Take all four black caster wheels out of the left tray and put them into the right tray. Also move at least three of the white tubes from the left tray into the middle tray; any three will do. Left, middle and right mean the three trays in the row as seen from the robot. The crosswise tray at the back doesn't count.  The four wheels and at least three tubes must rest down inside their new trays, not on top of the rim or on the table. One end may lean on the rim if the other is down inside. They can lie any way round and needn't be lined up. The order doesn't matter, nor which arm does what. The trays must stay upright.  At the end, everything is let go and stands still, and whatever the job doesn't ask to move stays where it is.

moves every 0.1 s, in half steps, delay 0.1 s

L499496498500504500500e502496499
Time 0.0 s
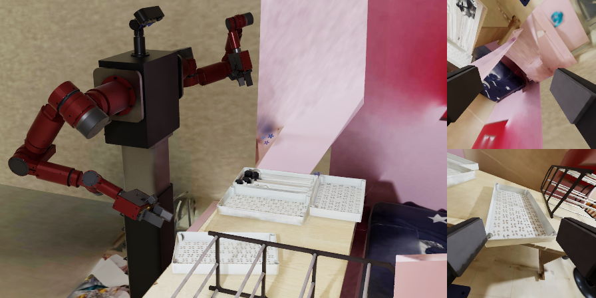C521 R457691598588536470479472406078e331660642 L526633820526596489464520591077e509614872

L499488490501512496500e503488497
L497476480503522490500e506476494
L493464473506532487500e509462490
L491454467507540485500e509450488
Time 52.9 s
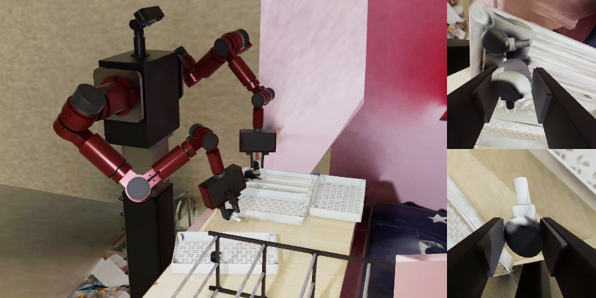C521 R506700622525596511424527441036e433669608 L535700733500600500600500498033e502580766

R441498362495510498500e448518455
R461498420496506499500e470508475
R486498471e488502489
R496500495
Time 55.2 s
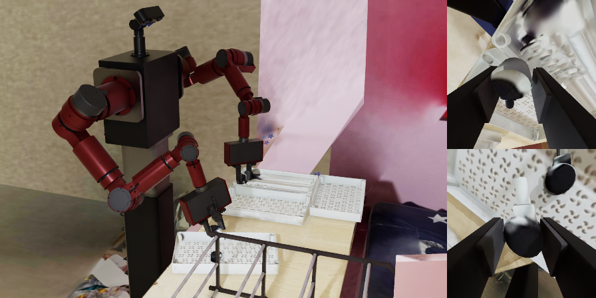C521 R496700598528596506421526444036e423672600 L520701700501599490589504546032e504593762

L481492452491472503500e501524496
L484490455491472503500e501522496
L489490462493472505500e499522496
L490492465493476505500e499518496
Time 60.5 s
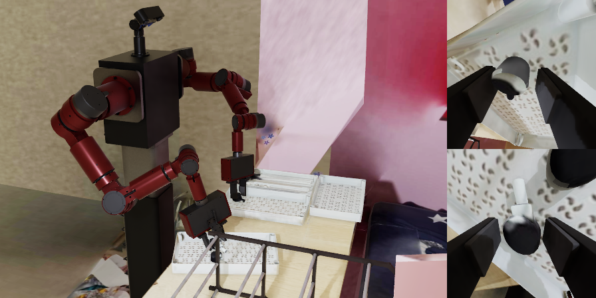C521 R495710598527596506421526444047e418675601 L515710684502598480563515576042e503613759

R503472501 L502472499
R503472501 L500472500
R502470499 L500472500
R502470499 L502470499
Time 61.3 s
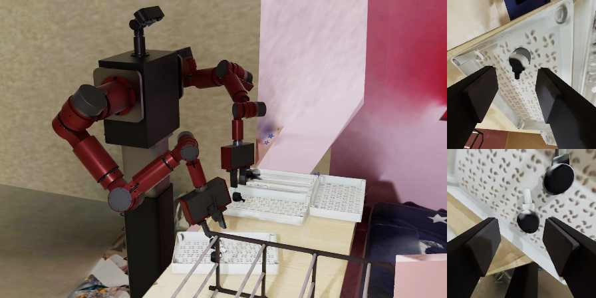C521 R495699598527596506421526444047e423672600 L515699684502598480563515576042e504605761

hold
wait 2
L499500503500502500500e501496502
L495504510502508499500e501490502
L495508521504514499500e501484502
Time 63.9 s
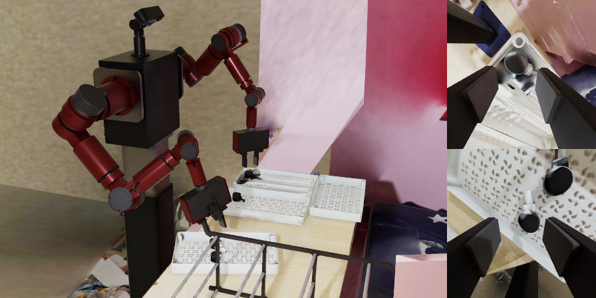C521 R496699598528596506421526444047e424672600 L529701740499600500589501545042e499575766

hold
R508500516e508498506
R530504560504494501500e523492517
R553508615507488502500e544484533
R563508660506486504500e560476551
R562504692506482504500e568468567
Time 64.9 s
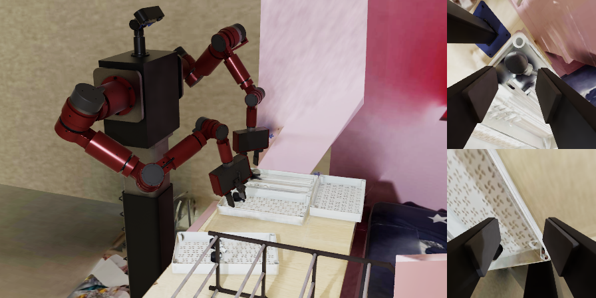C521 R513701660521597515429526434047e444661621 L528701740499600500589501545042e499575766

R500500632491496499500e531458570
R497500592493496498500e521466554
R499498551495498498500e511480530
R500498517e504492511
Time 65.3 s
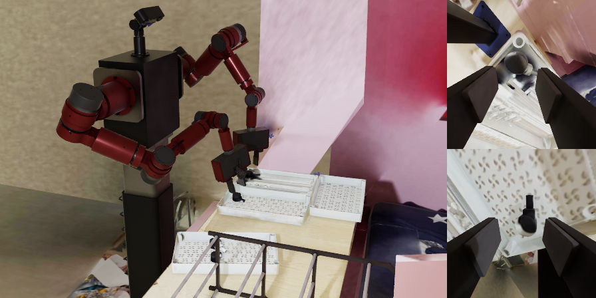C521 R514702684522597511431523431047e450653634 L528701740499600500589501545042e499575766

hold
hold
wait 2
R498510501500500500505 L500506500501496497500
R498516501500500500505 L499512498501490497500
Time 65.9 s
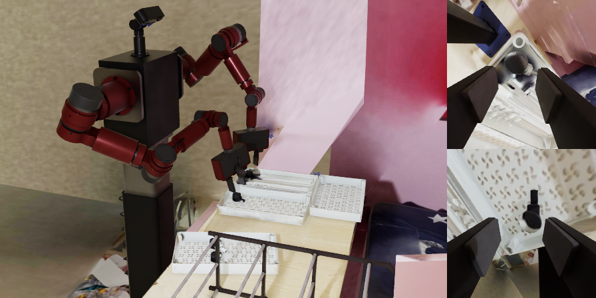C521 R514702686522597510431523431048e450652635 L529702740500600500589500546042e499575766

R498518501 L499512498500490500500
R498516501 L499512498500492500500
R496514499 L499510498500492500500
R496512499 L500508500500494500500
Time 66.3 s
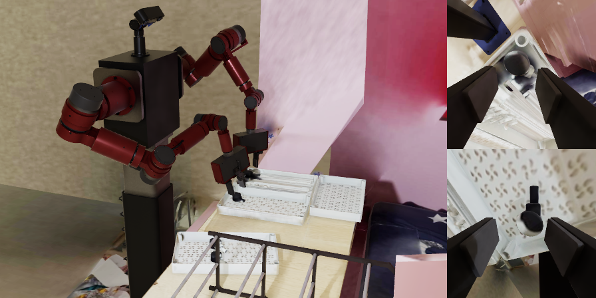C521 R513705686522597510431523431051e449653635 L528704740500600500585500552042e499577765

R498510501 L500506500
R500508500 L498508501
R499510498 L500510500
R499510498e492512507 L500510500
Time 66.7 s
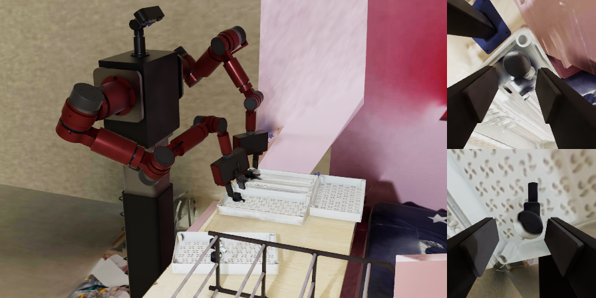C521 R513707686522597510431523431051e449654636 L528705740501600500584500554042e499578764

R500508500e492510507 L500508500
R498508505 L500508500
R500506500 L500508500
R500506500 L498506501
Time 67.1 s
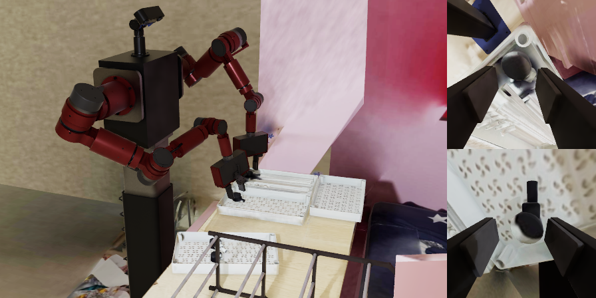C521 R513709686522597510431523431051e448656636 L529707740500600500584500554042e500579764

R500506500 L498504501
R497506499 L500506500
R497506499 L500506500
R500506500 L500506500
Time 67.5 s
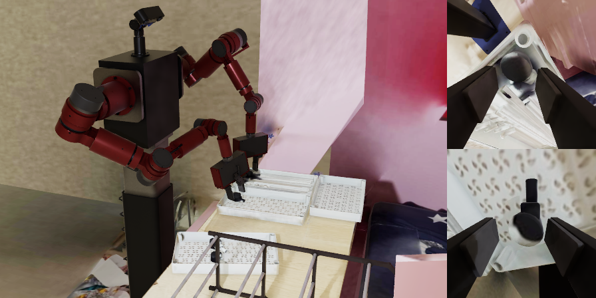C521 R513710686522597510431523431051e447656636 L528708740500600500584500554042e500580764

R500504500 L500506500
R500504500 L500504500
R500506500 L500504500
R500506500 L500506500
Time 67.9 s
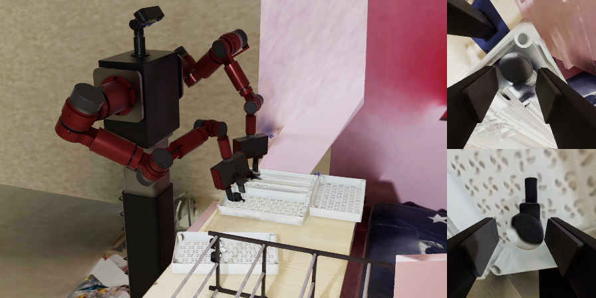C521 R513711686522597510431523431051e447656637 L529709740500600500584500554042e500581764

R500506500 L500506500
R500504500 L498506501
hold
hold
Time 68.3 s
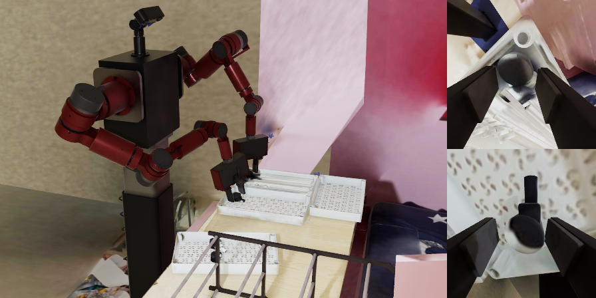C521 R513712686522597510431523431051e447657637 L529710740501600500584500554042e501582763

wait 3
R500502500500498500495 L500500500500498500495
R500502500500498500495 L500500500500498500495
R499500498500500500490 L500500500500500500490
R499500498500502500490 L502500499500500500490
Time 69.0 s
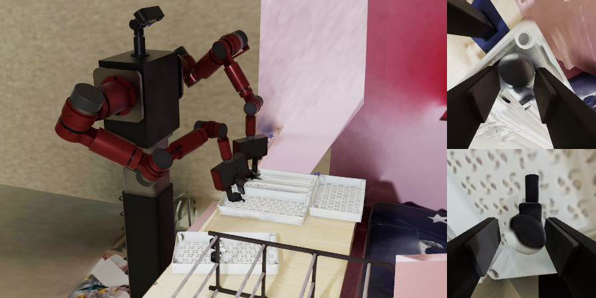C521 R513712686522597510432523431043e447657637 L528710740500600500584500555034e500582763

R500500500500502500490 L502500499500500500490
R500500500500500500490 L500500500500500500490
R500500500500500500490 L500500500500500500490
R500500500500500500495 L500500500500500500505
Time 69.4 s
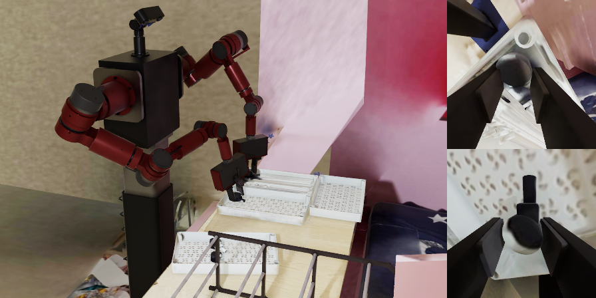C521 R513712686522597510431523431036e447657637 L528710740500600500584500555030e500582763

R500500500500500500495
R500488500500500500495 L500488500
R500476500500500500505 L500476500
R500472500 L502470499
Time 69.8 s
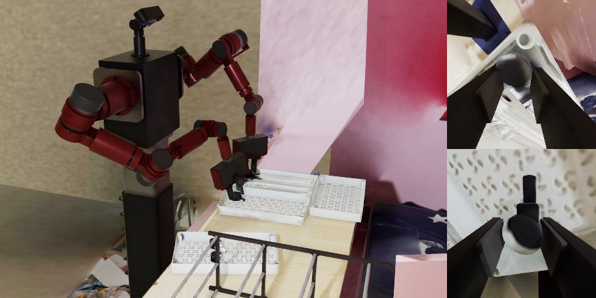C521 R513710686522597510431522431036e447656636 L528709740500600500584500554030e500581764

R500472500 L502470499
R503472501 L504472499
R503470501 L504472499
R503470501 L502470499
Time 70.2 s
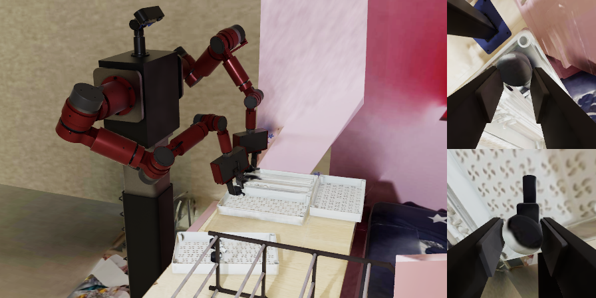C521 R513704686522597510431522431036e449654636 L528703740500600500584500554030e498576765

R503472501 L502470499
R501480502 L502480499
R500492500 L502492499
hold
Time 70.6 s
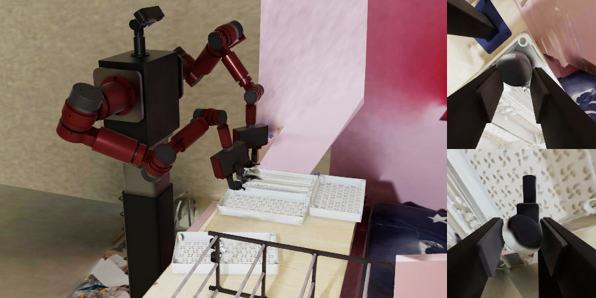C521 R513700686522597510431523431036e450652636 L528698740500600500584500554030e496573765

hold
hold
R499502490e499504490
R492506460504502505500e492516467
R486510418509504507500e484530436
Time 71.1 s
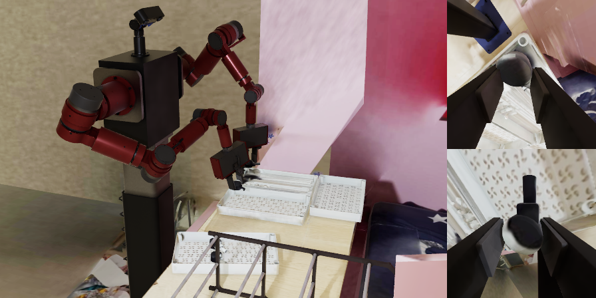C521 R512700684521597511431523431036e449654633 L528698740500600500584500554030e496573765

R477514381511504507500e470540409
R466512349509506507500e454542389
R453504324508508506500e438540380
R438496308504508501500e420536376
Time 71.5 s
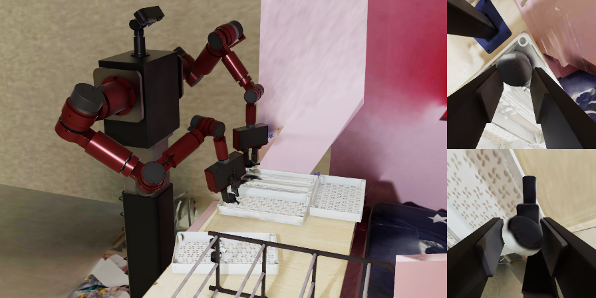C521 R506701657516597517428524434036e441661614 L528698740500600500584500554030e496573765

R425488306499510498500e406526378
R415478314494508496500e401514389
R412472330489506493500e400504404
R418470359489506493500e411496423
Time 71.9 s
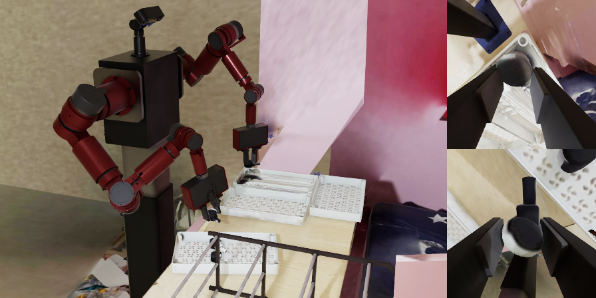C521 R489697617519597515426525437036e423666590 L528698740500600500584500554030e496573765

R434474398490504495500e430494446
R460484442492502496500e460494470
R486494477e485498488
R496498495
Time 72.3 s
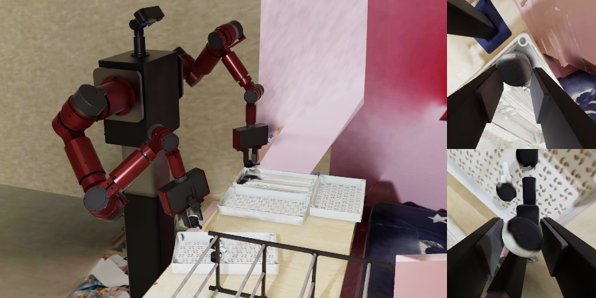C521 R478693599523597509426523437036e410665580 L528698740500600500584500554030e496573765

hold
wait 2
L498502494501502502500e502504499
L490506478499510503500e506510498
L480512454499518503500e509520495
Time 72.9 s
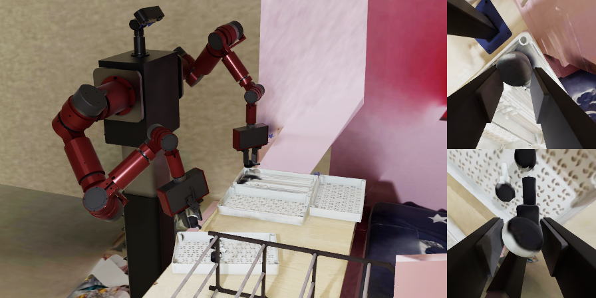C521 R477692598523597509426523437036e410665580 L528698738500600500585500553030e496574765

L470512434499526504500e512530492
L465512419498530505500e513536489
L462510410495530504500e513542489
L461506401494528500500e513546489
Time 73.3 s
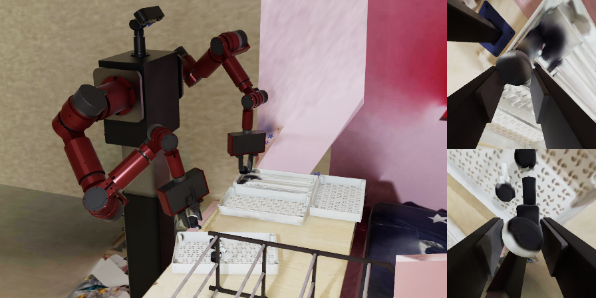C521 R477692598523597509426523437036e410665580 L522700723497600499594503535030e499580764

L467498399490524497500e513548489
L472490402489520498500e512548492
L482484407490514495500e510550492
L492480416487506494500e508546493
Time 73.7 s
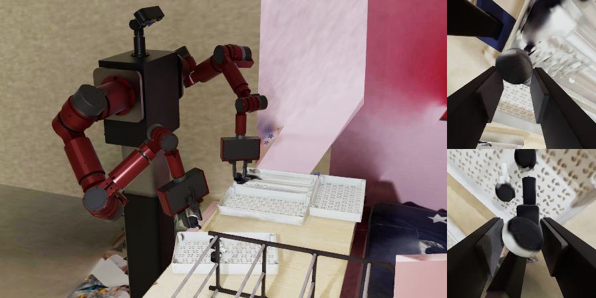C521 R477692598523597509426523437036e410665580 L516698702499600493598502519030e501589762

L499478430488500496500e507540495
L505480447490498497500e502534495
L506486462493498498500e501526497
L503492480497498499500e501516497
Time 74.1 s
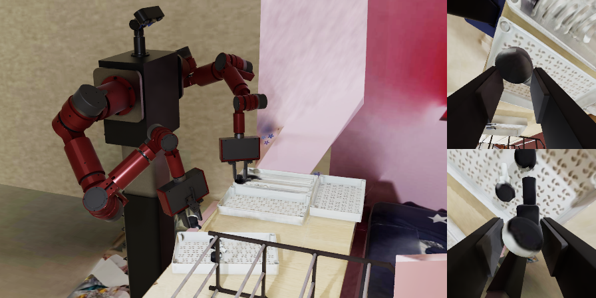C521 R477692598523597509426523437036e410665580 L517693688503599485598500518030e502597761

L499498492e500506500
hold
hold
hold
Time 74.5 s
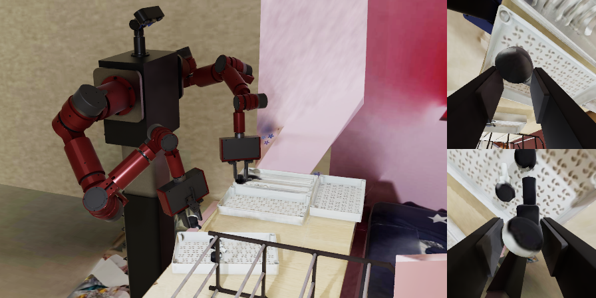C521 R477692598523597509426523437036e410665580 L517692687504599484598499519030e502600760

hold
R500512500 L498510501
R500524500 L500522500
R498530501 L500526500
R498530501 L498524501
R498528501 L498522501
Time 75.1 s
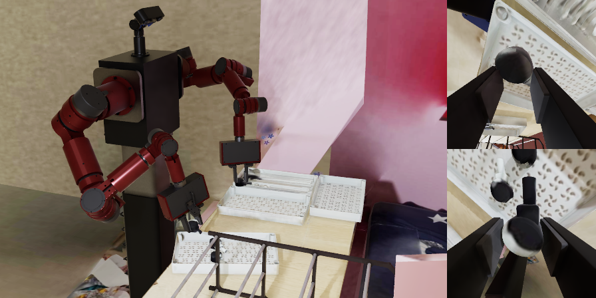C521 R478697598524597509426524437036e407666580 L517697687504599484598500519030e502602760

R498524501 L498520501
R498522501 L498518501
R497512499 L500510500
R497512499 L500510500
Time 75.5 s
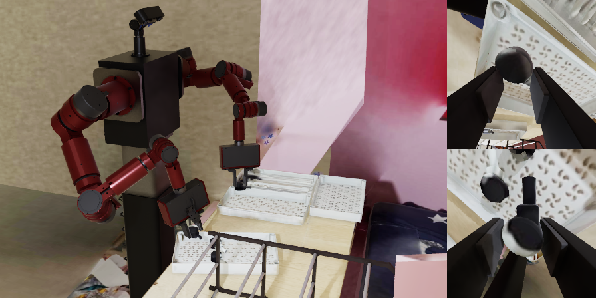C521 R478702599523597509426524437036e405668581 L517700687504599484598500519030e502605759

R500516500 L500514500
R498516501 L498514501
R498514501 L498512501
R500514500 L500512500
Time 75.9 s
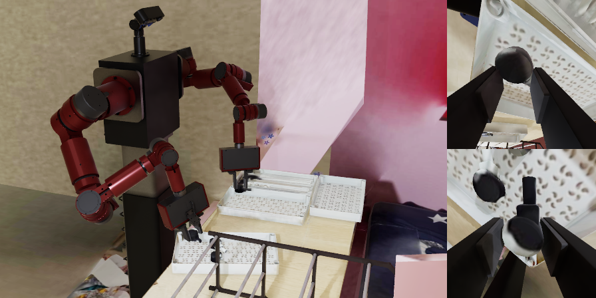C521 R478704598523597509426524437036e403669581 L517703687503599484598500519030e502606759

R500512500 L500510500
R498510501 L500508500
R498510501 L500508500
R500510500 L498508501
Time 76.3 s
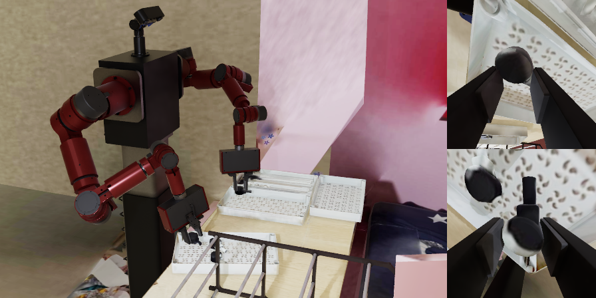C521 R478707598523597509426524437036e402669582 L517705687504599484598499519030e502608759

R500508500 L498508501
R500508500 L500506500
R500506500 L500506500
R498506501 L500506500e506510506
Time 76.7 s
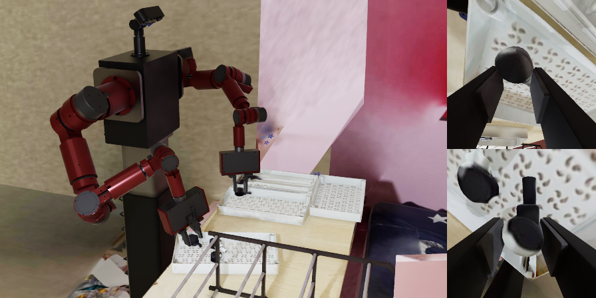C521 R478708598523597509426524437036e402669582 L517706687504599484598499519030e502609759

R498506501 L500504500e506510506
R500506500 L497504499
R500506500 L500504500
R500506500 L500504500
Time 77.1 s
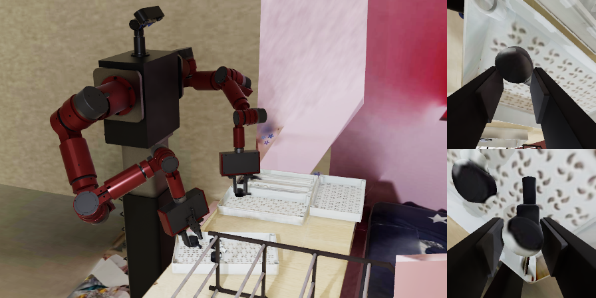C521 R478709598523597509426524437036e401670582 L517707687503599484598500519030e502611759

R500506500 L500504500
R498504501 L500504500
R498504501 L500506500
R500506500 L498506501
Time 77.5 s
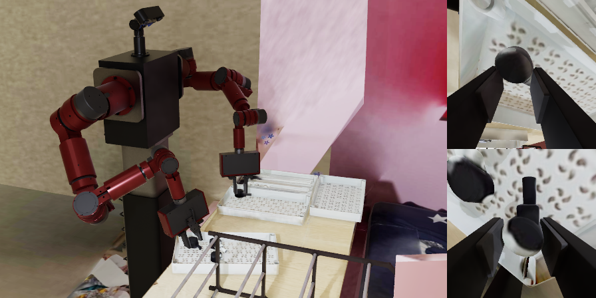C521 R477710598523597509426524437036e401670582 L517708687504599484598499519030e502612759

R500506500 L498504501
R500504500
hold
hold
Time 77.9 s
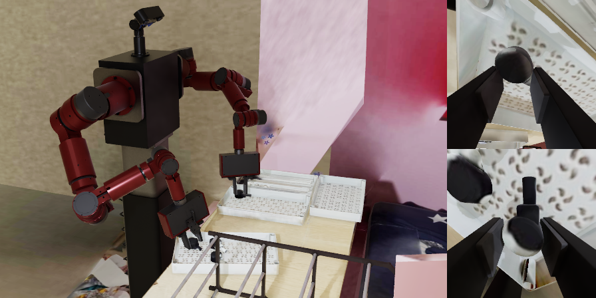C521 R478711598523597509426523437036e401670582 L517709687503599484598500519030e502612759

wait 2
R501502502500500500514 L500502500500500500514
R500500500500500500511 L500502500500500500513
R498500501
hold
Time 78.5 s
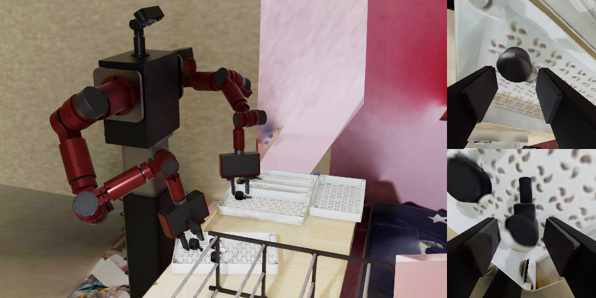C521 R477711598523597509426523437047e401670582 L517709687503599485598500519043e502612759

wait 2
R502488499 L500488500
R502476499 L500476500
R502470499 L502470499
R502470499 L502470499
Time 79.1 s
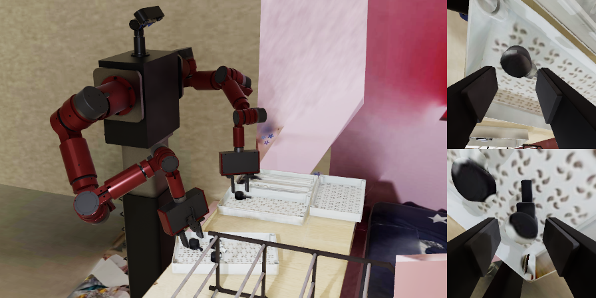C521 R477708599523597509426523437047e402669582 L517706687503599485598500519043e502610759

R502472499 L502472499
R502472499 L502472499
R503472501 L502470499
R503470501 L502470499
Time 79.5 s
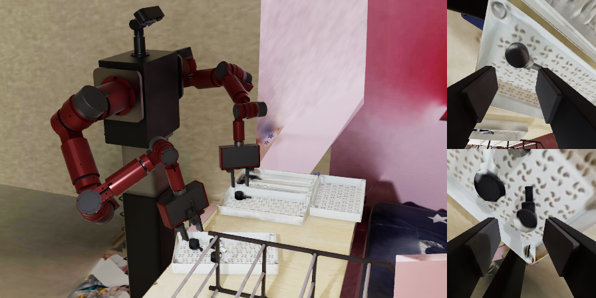C521 R477702598523597509426523437047e404668581 L517700687503599485598500519043e503606760

R502480499 L502480499
R502492499 L502492499
hold
hold
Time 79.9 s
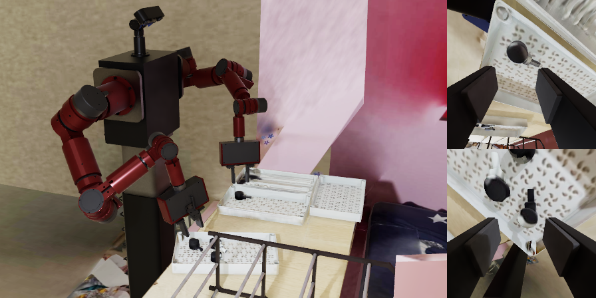C521 R477699598523597509426523437047e406667581 L517697687503599485598499519043e503603760

hold
L504504505500496500500e503494503
L517514517500482500500e503484503
L537526538500464500500e504474505
L563530558502448499500e505468507
L589528579502434499500e505464507
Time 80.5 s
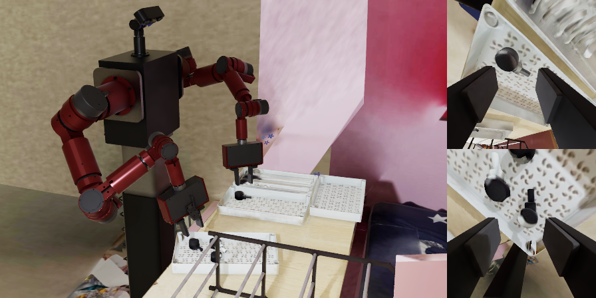C521 R477699598523597509426523437047e406667581 L522701692506599485592500539043e504599761

L612522594498422494500e505460509
L624508605497420491500e504460511
L620494604494424489500e504464511
L600486590493438487500e503470509
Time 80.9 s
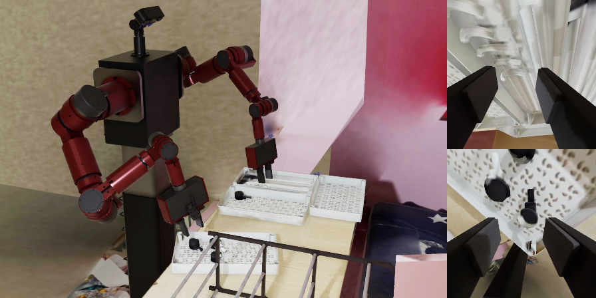C521 R477699598523597509426523437047e406667581 L546705712518598489555500584043e504592763

L561488557495462493500e502482506
L523494522499486498500e501494502
L505498502
hold
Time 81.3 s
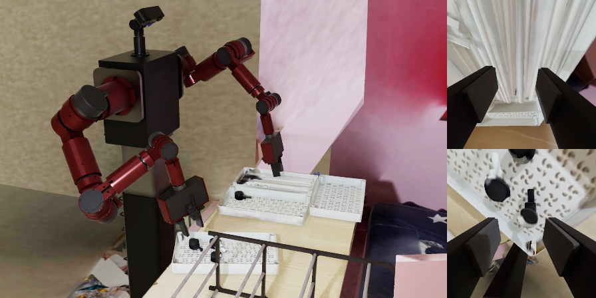C521 R477699598523597509426523437047e406667581 L557703722524597492533500594043e505588764

hold
hold
R510504511500498500500e511500507
R535510545504492501500e535504521
R563516588509484501500e564506543
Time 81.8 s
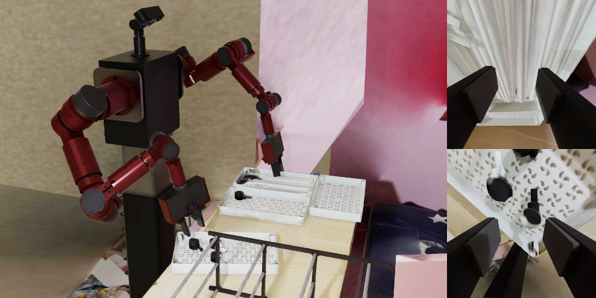C521 R479700601523597510427524436047e409667583 L557703722524597492533500594043e505588764

R585518631508478499500e588502564
R597512665506472498500e604494584
R598502688503466497500e610482601
R590492701497464492500e606470615
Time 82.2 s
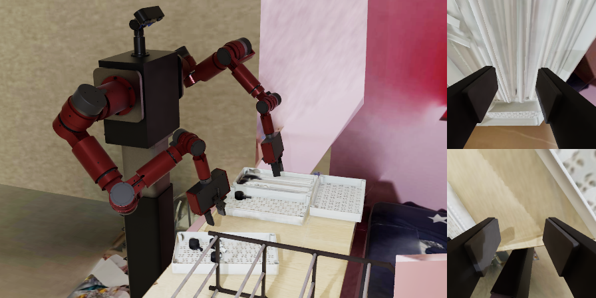C521 R498703630521596518439527426047e427666597 L557703722524597492533500594043e505588764

R576480702492462490500e594458622
R559472691489464487500e579450621
R545466671486468486500e559446613
R529466642486472486500e542450600
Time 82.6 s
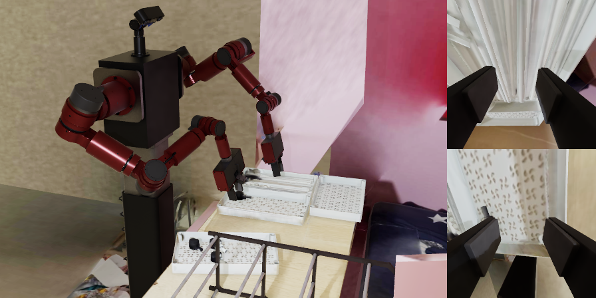C521 R513700671524596518462526411047e446658621 L557703722524597492533500594043e505588764

R520470603489480487500e524462574
R509482561493488492500e512476545
R502492523497496497500e503492516
R501498504
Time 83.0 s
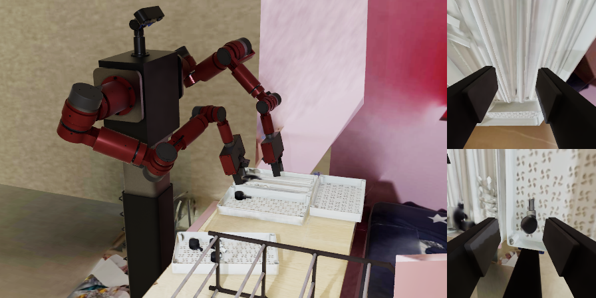C521 R517695690529595515475522406047e451651635 L557703722524597492533500594043e505588764

hold
hold
hold
R498512501 L500506500500500500495
R499524503502502499500 L500512500500500500495
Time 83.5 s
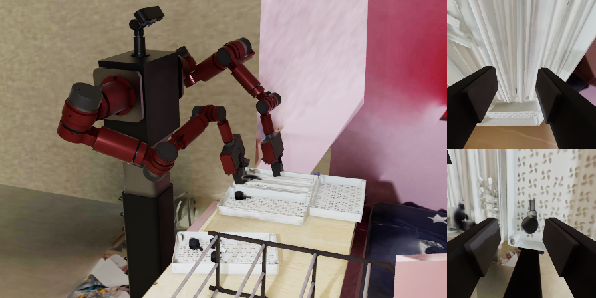C521 R517695690529595514475522406047e451651636 L557703722524597492533500594041e505589764

R498530501 L500514500
R496528499 L500514500
R497524499 L498512501
R498522501501502502500 L498510501
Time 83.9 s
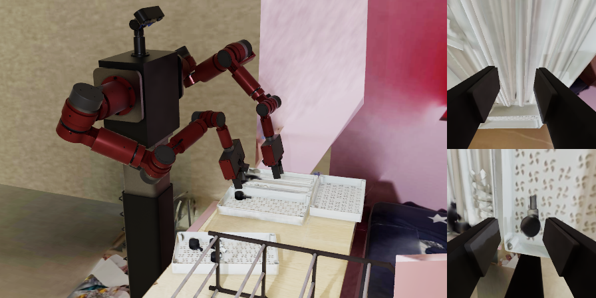C521 R517700691529594515475523406047e449653636 L557706722524597492533500594038e505591764

R498520501 L500508500
R498518501 L500508500
R497516499500502500500e490512508 L500508500
R497514499e490512508 L500508500
